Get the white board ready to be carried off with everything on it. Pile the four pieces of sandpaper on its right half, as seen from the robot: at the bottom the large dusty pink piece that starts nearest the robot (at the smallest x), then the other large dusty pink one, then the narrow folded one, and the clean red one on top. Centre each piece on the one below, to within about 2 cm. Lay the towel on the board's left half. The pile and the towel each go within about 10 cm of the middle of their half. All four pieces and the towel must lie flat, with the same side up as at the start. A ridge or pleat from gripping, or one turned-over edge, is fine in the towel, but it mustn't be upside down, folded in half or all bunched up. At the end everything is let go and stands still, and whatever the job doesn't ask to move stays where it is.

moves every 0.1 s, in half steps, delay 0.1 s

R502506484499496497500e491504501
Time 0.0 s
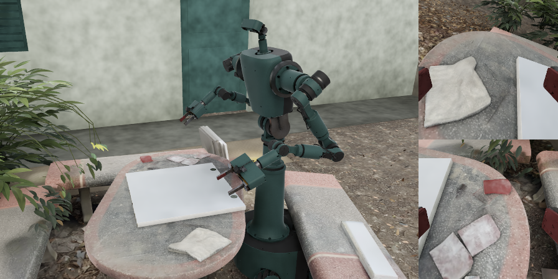C520 R459672791428563471466505594086e568656843 L511675587413539469457471585086e637661644

R512526436497484490500e464514504
R526546386497468484500e430524506
R544566354501456479500e400528506
R561584356511450474500e376526506
R576602383525446473500e362516505
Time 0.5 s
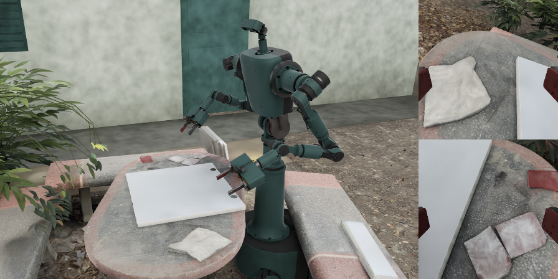C520 R467686761451573453440511579086e550660844 L511675587413539469457471585086e637661644

R573612428535448474500e358502504
R558620487544458478500e365490504
R539612533549468482500e379480505
R518594562548478485500e399474504
R504568565538486488500e425476503
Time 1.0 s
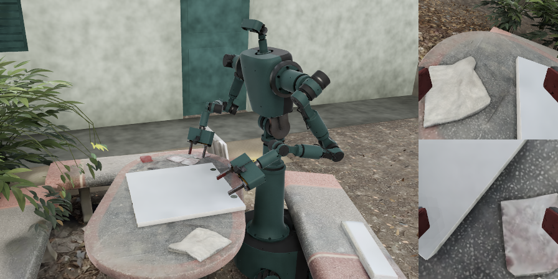C520 R480715758482595475416498554086e518659845 L511675587413539469457471585086e637661644

R499538544524492494500e459484502
R500514519509498499500e485494501
R507504505
R506502502
R505502504
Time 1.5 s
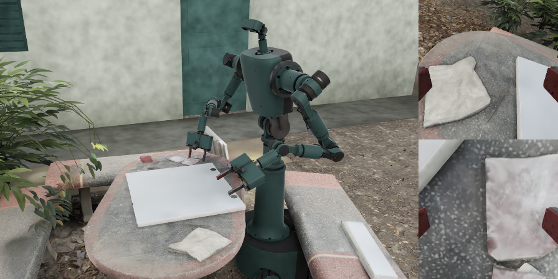C520 R479720763485598485414494551086e510656845 L511675587413539469457471585086e637661644

R505502504
R506502502
R504502501
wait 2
R499502502501500498460
R497506501500502500460
R496506501500502500473
R496506501500500500491e465480509
R497506501500500500495e460476511
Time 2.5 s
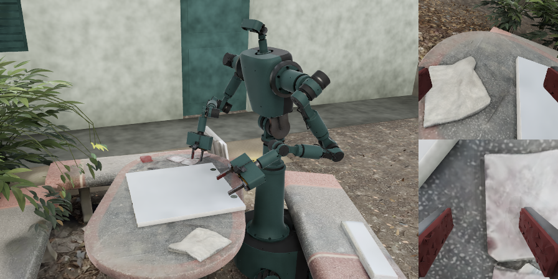C520 R479721764485598485415495552047e508655845 L511675587413539469457471585086e637661644

R497506503
R497506501
R498506499
R498506499e482490502
R498506499e477486504
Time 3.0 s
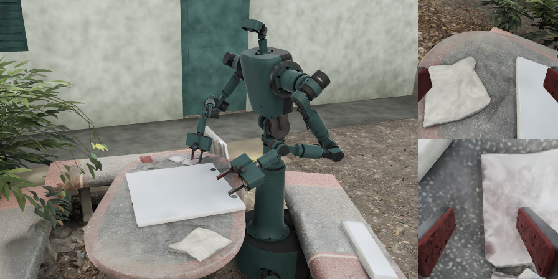C520 R479723764485598485415495552046e504653847 L511675587413539469457471585086e637661644

R497506501
R499506502
R500506500
R498506499
R497506501e487492502
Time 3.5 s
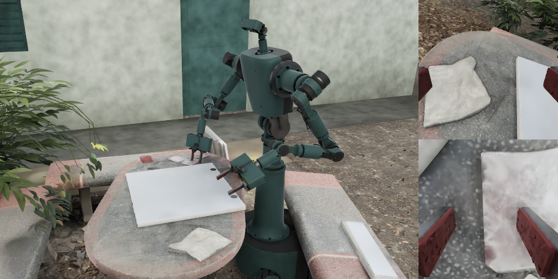C520 R478724764485598485415495552046e502652847 L511675587413539469457471585086e637661644

R500506500e487492502
R500506500
R500508500
R498508499
R500500500
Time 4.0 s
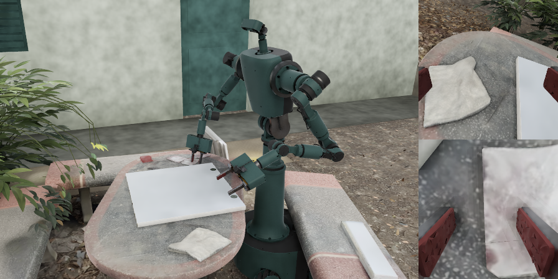C520 R478725764485598485415495552045e501651847 L511675587413539469457471585086e637661644

R500500500
R499500502
hold
R500498500
hold
R500498500500500500460
R499500502500500500460
R500500500500500500470
R500500500500500500488
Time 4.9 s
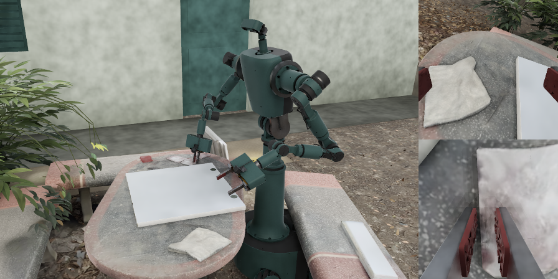C520 R478725764484598485415494552009e501651847 L511675587413539469457471585086e637661644

R500502500501500498492
R500500500500500500492
R500500500500500500492
R500474500
R500448500
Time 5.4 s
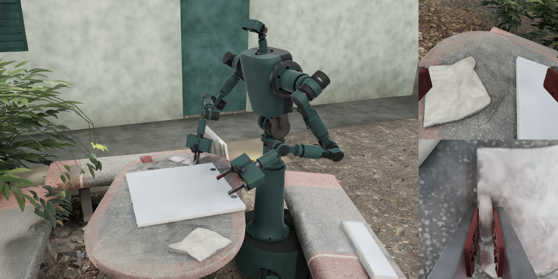C520 R479723764485598486415495552009e500650847 L511675587413539469457471585086e637661644

R500428500
R498414499
R490408486
R482408474
R480408467
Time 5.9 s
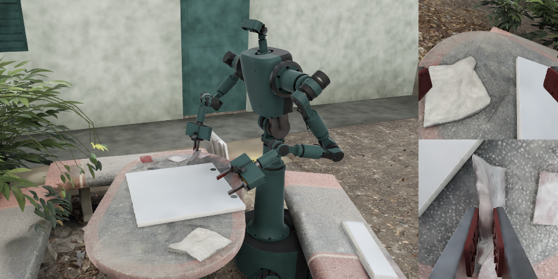C520 R477698761485598486415495552009e493648843 L511675587413539469457471585086e637661644

R479410465
R487448478
R496488494
hold
hold
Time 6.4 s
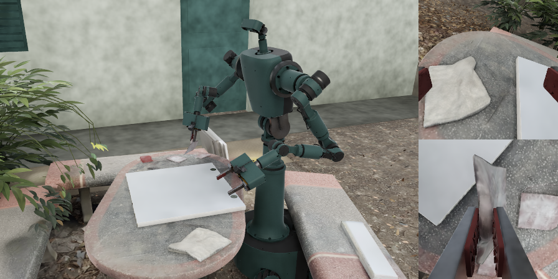C520 R474689757485598485415495552009e487647835 L511675587413539469457471585086e637661644

hold
R493500495499506502492e500502494
R478504479497518501492e501510475
R460506462497534501492e501518449
R452508451497550501492e505522427
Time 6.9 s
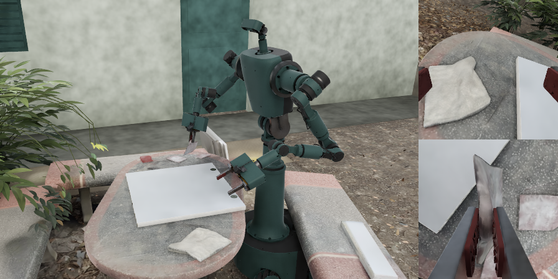C520 R470690753483598487423495564009e487648829 L511675587413539469457471585086e637661644

R449512441496558501492e510524412
R455514437496564499492e516522402
R466512441499566497492e520516397
R479512441501562498492e524512398
R491512448501556498492e527506408
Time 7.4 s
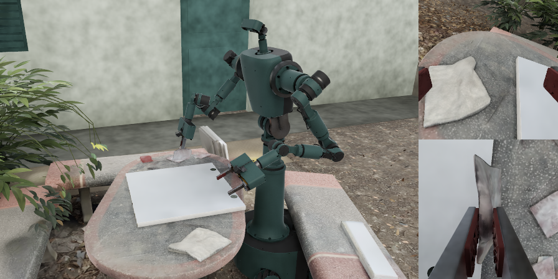C520 R459694738478598498475497597009e491653806 L511675587413539469457471585086e637661644

R502510458501548498492e526502422
R506508470503534497492e521498442
R504504482503518499492e513498464
R503500492500508500492e505500487
hold
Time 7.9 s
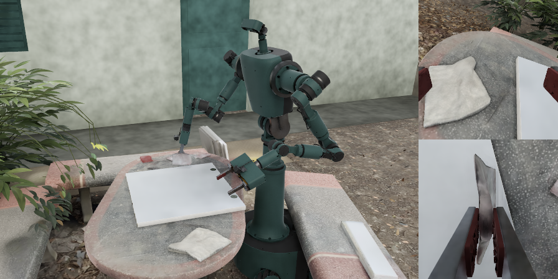C520 R460695731480598505502496600009e496654792 L511675587413539469457471585086e637661644

hold
hold
hold
hold
R500506487e499496491
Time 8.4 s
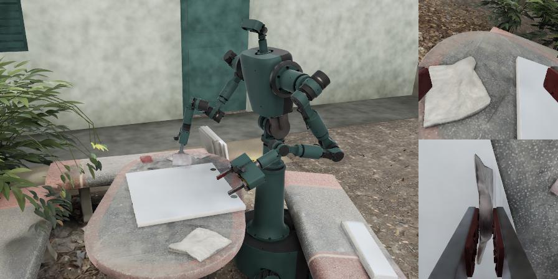C520 R460695731480598505502496600009e496653790 L511675587413539469457471585086e637661644

R501520456e498488470
R501532426501498498492e496476445
R501534415e497470437
R499528425e501472443
R498518453499500502492e503482463
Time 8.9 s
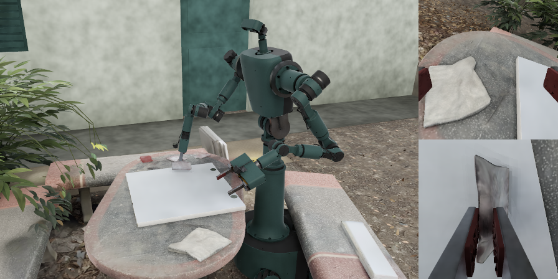C520 R460703713480598505502495600009e496649780 L511675587413539469457471585086e637661644

R500506483e500494487
hold
hold
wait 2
R500508494e500498494
R504532478e504492484
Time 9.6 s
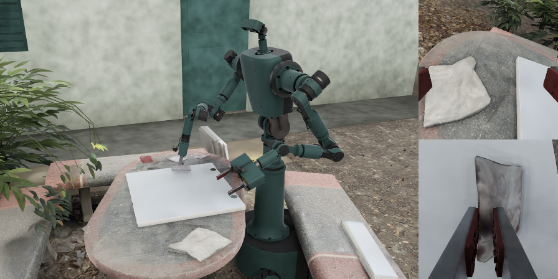C520 R460706711480598505502495600009e496646775 L511675587413539469457471585086e637661644

R506554466e508486473
R501562467e510484467
R497554473e509484469
R495536485e507490479
R498512493e503496491
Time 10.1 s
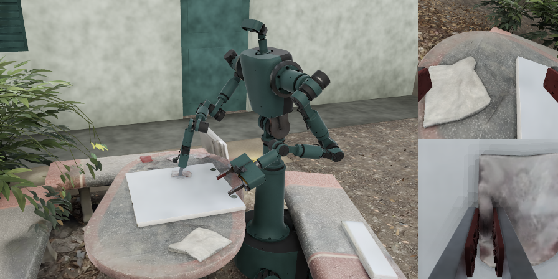C520 R460718704480598505502495600009e498644770 L511675587413539469457471585086e637661644

hold
hold
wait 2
R500498500500500500537
R500496500500500500536
R500484500500500500524
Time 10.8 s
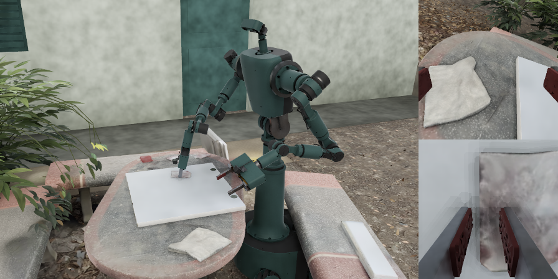C520 R460717704480598505502495600041e497643770 L511675587413539469457471585086e637661644

R500474500500500500506
R497460508
R495450515
R492440527e489510524
R491432537e490514528
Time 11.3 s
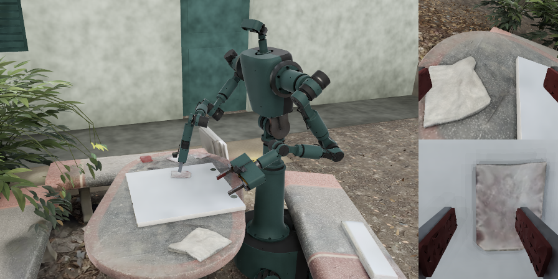C520 R459704708480598505502495600044e495643773 L511675587413539469457471585086e637661644

R494462523
R500492506
hold
hold
hold
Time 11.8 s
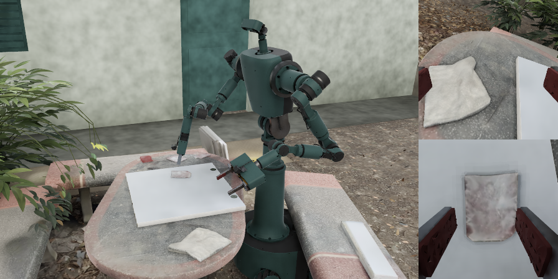C520 R459701710480598505502496600044e494646780 L511675587413539469457471585086e637661644

R492512523499508497500e498510516
R474546584497528490500e498534563
R457578659495550483500e503556616
R451588718497564484500e514562654
R455576741499568491500e526552663
R465552721501558496500e533532644
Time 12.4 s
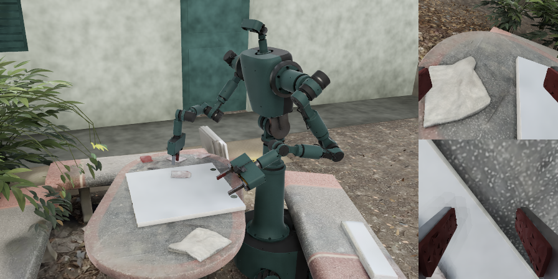C520 R448720759494600508551496586044e496656803 L511675587413539469457471585086e637661644

R477526651504536499500e522514593
R493510559502514501500e510504536
R499500508
hold
hold
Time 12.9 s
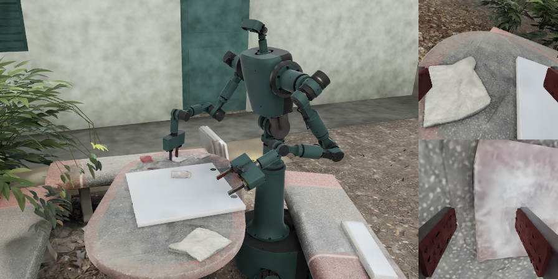C520 R446722772495599509560496580044e499659818 L511675587413539469457471585086e637661644

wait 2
R498502499
R496506499500498500500
R497506497
R497506497
R499504497500498500500
R498504499
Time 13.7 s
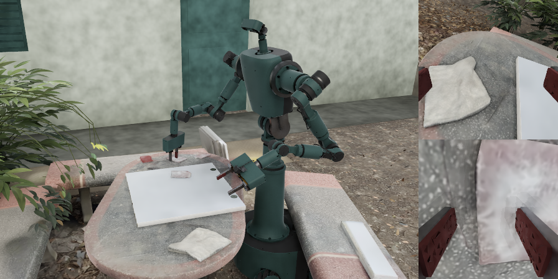C520 R445723772495599509559496580044e499659818 L511675587413539469457471585086e637661644

R498506499
R498508499500498500500
R501508498
R500506500500498500500
R500506500
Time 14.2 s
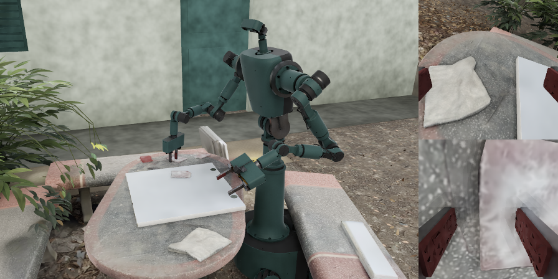C520 R445725771495599509558496581044e499659817 L511675587413539469457471585086e637661644

R500506500
R500500500
R500500500
R500500500
R500496500
R500496500
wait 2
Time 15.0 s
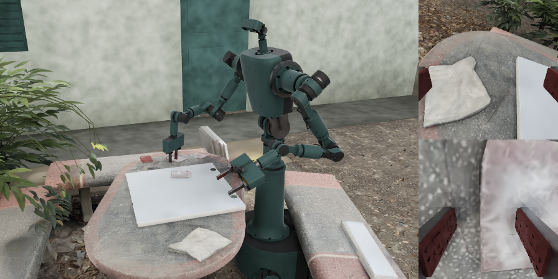C520 R445725771495599509558496581044e499659817 L511675587413539469457471585086e637661644

hold
R500500500500500500460
R500500500500500500460
R500500500500500500471
R500500500500500500488
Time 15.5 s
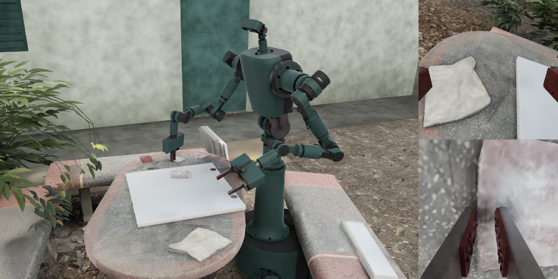C520 R445725771494599509558496582009e499659817 L511675587413539469457471585086e637661644

R500500500500500500492
R500500500500500500492
R500500500500500500492
R500474500
R500448500
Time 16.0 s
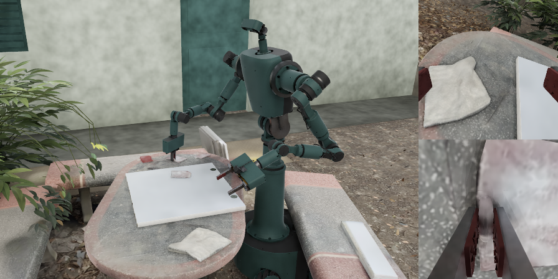C520 R446723771495599509557495582009e498659817 L511675587413539469457471585086e637661644

R500424500
R500410500
R504406484
R508408471
R513408464
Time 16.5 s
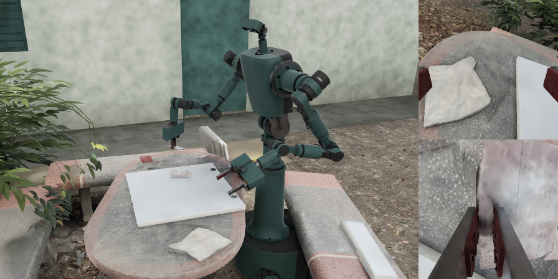C520 R447700769495599510558495581009e494656814 L511675587413539469457471585086e637661644

R514408462
R506448477
R500488494
hold
hold
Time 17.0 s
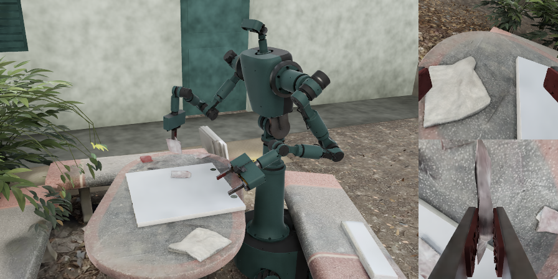C520 R448688763494599509558496582009e490653808 L511675587413539469457471585086e637661644

hold
hold
R506504479500490500492e500498489
R520512428500462500492e497494467
R538518378498436499492e498488442
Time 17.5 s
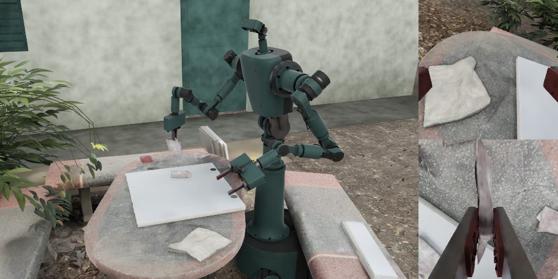C520 R451690754493599508540496591009e490652803 L511675587413539469457471585086e637661644

R551520359500426500492e500484430
R552516374500432500492e500484436
R536510417499456502492e502488458
R513504469499484502492e502496484
R502500494
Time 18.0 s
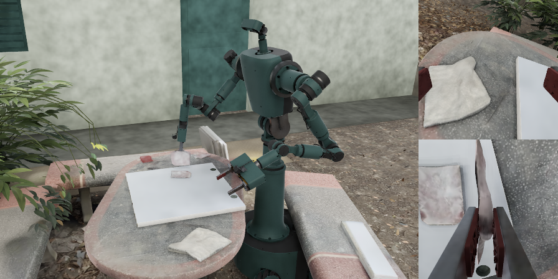C520 R460693731490599504500496600009e490650792 L511675587413539469457471585086e637661644

hold
hold
hold
hold
R499504491e502498490
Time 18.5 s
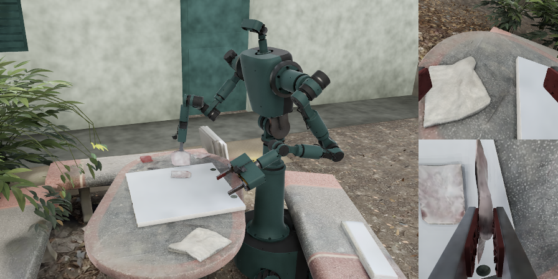C520 R460693731490599504500496600009e490649790 L511675587413539469457471585086e637661644

R498514465e507494469
R499524438e515490446
R499530425e520484433
R504530425e524482432
R505524438e523484442
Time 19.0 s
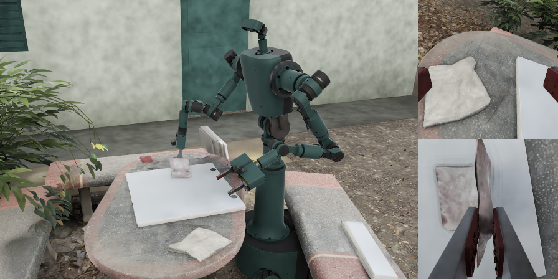C520 R460700715490599505500495600009e494647780 L511675587413539469457471585086e637661644

R505516462e515488463
R504506484e505494485
hold
hold
hold
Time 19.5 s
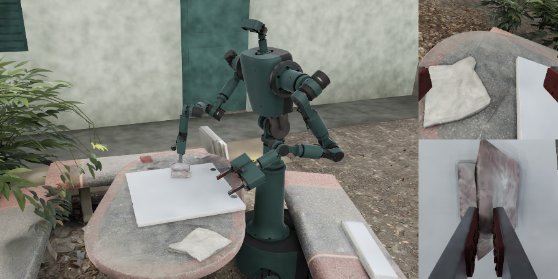C520 R460701712490599504500496600009e496645774 L511675587413539469457471585086e637661644

hold
R503510492e499496496
R507532475501496498492e499488485
R508556465e499480474
R502564465e499476472
R496558475502502501492e501478473
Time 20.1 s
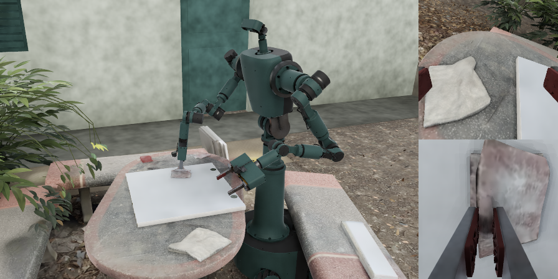C520 R461712705491599504498495600009e496642770 L511675587413539469457471585086e637661644

R494536487501504503492e502486482
R495512496e499496496
hold
hold
hold
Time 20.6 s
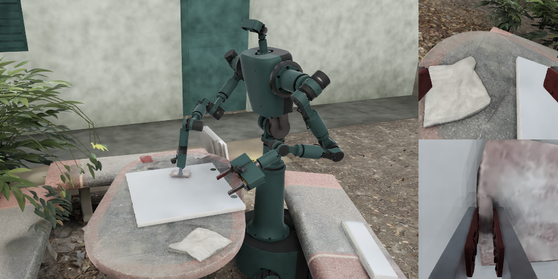C520 R460716703490599505500495600009e496640767 L511675587413539469457471585086e637661644

hold
R500498500500500500540
R500496500500500500540
R500484500500500500540
R501470498498500499540
R503454510500500500530
R506444519500500500514
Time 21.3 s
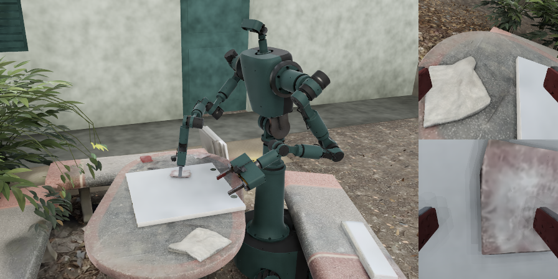C520 R461708705490599505500495600084e494641770 L511675587413539469457471585086e637661644

R510432531e496520528
R512426543e499522532
R513422545
R513422545
R513422545
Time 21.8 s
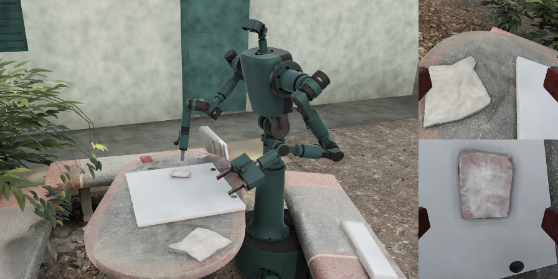C520 R464690715490599504500496600085e492644776 L511675587413539469457471585086e637661644

R513420545
R513420545e502504501
R513422545e506502494
R508454524
R502490505
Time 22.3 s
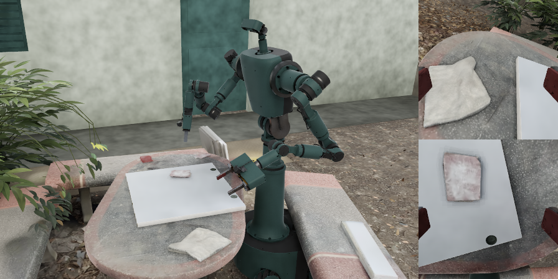C520 R468671726490599504500496600085e491645779 L511675587413539469457471585086e637661644

hold
hold
R498510506e501506509
R493540525497494497500e505526538
R491580550495488496500e516548578
R495612579494486498500e531562615
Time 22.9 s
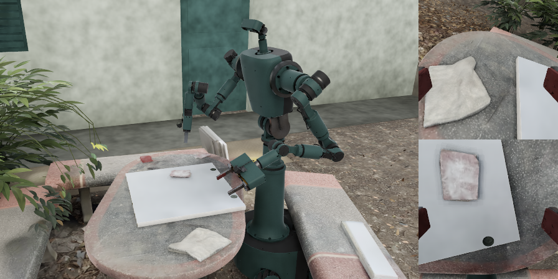C520 R466680730492600501495498600085e494650790 L511675587413539469457471585086e637661644

R502628607494480498500e547564647
R518632628496474499500e565554666
R538628648498470499500e579536682
R556608652499466502500e586510684
R567586650503462503500e586484674
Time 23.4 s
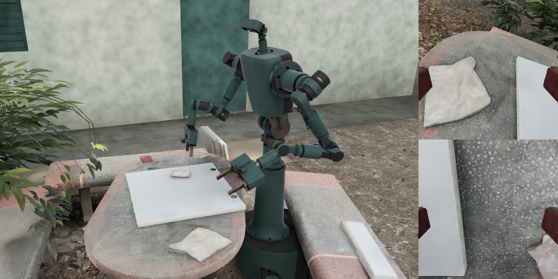C520 R473713764492600495468502595085e509660828 L511675587413539469457471585086e637661644

R569560633503462503500e575464652
R569538608502464501500e561454624
R559520579503472499500e545458588
R532508548503484499500e524472551
R514504520502494501500e510488519
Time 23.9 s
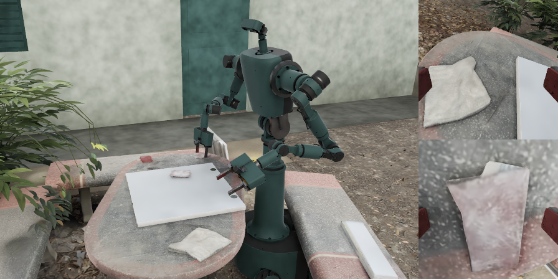C520 R488722789492600494443500582085e524653858 L511675587413539469457471585086e637661644

R503500503
hold
hold
hold
R497502501500498500500
R499504504
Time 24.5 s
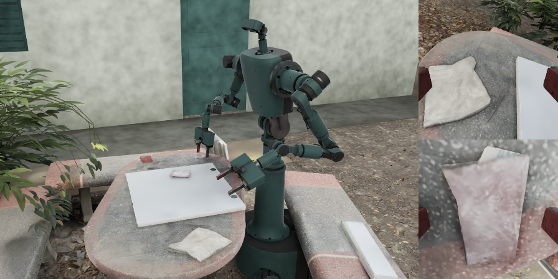C520 R488722789492599494442500581085e525652860 L511675587413539469457471585086e637661644

R499504504500498500500
R499506504500496500500
R497506503
R499506502
R499506502500498500500
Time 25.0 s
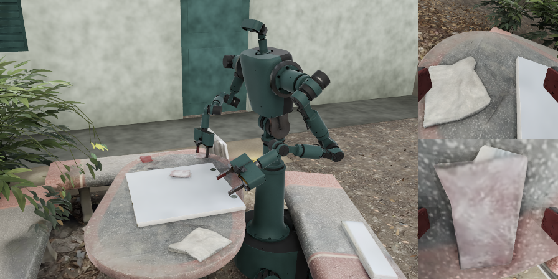C520 R487724790492599494440500580085e524651861 L511675587413539469457471585086e637661644

R499506502500496500500
R499506502
R500506500500498500500
R500506500
R500508500
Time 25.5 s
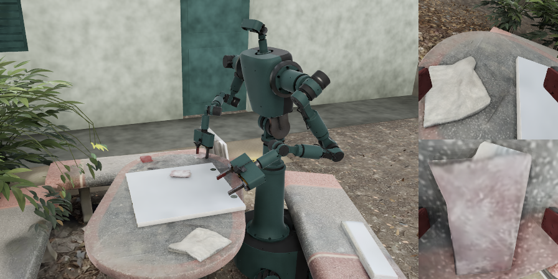C520 R487726790492599494439500579085e524651861 L511675587413539469457471585086e637661644

R500508500
R500506500
R500500500
R500500500
R499500502
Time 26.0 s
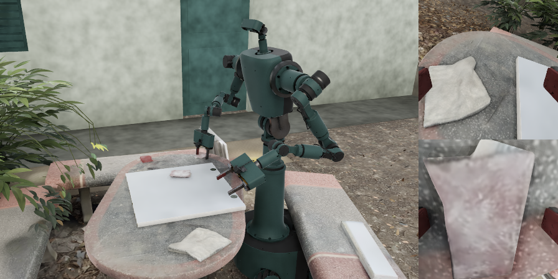C520 R487726790492599494438500578085e524651861 L511675587413539469457471585086e637661644

R500496500
R502496501
hold
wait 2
R500500500500500500495
R500500500500500500495
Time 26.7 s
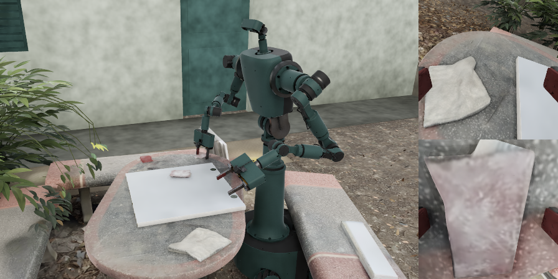C520 R487726790492599494438500579083e524651861 L511675587413539469457471585086e637661644

R500500500500500500489
R500500500500500500489
R500500500500500500489
R500500500500500500489
R500500500500500500489
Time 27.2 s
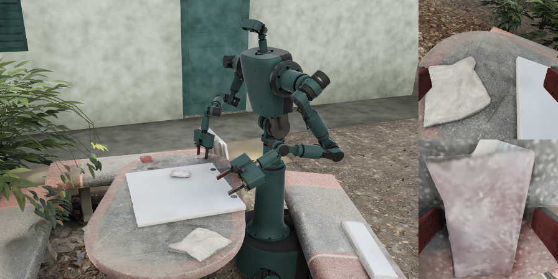C520 R487726790492599494438500579063e524651861 L511675587413539469457471585086e637661644

R500500500500500500489
R500500500500500500489
R500500500500500500489
R500500500500500500495
R500500500500500500495
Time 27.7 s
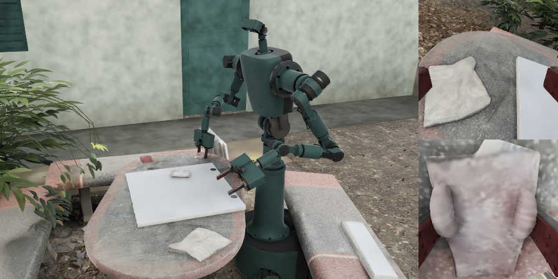C520 R487726790492599494438500579059e524651861 L511675587413539469457471585086e637661644

R500478500500500500495
R499454497500500500505
R493438483
R488430468
R485426459
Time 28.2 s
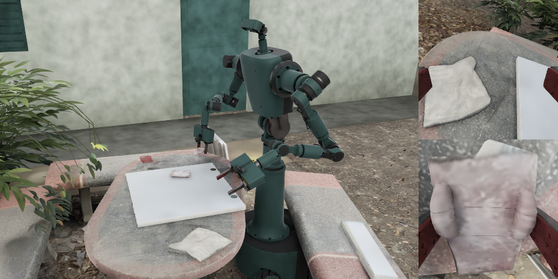C520 R487714787492600495438499579059e520652858 L511675587413539469457471585086e637661644

R484424456
R483422453
R482422455
R483422453
R482422455
